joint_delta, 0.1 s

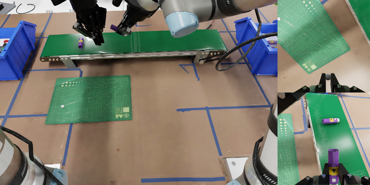R joints 109 -73 110 -160 -68 -57, 547 57 192, 35 51 -78, 94 -22 28, 18. L joints -97 -93 -104 -80 77 -62, 438 122 223, -14 -20 -97, 82 -57 0, 10. Camera -131 18 631, 65 -2 -76, -5 -100 -1

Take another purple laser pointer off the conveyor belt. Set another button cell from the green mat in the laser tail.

R449492678160624778482 L534381714324397558490
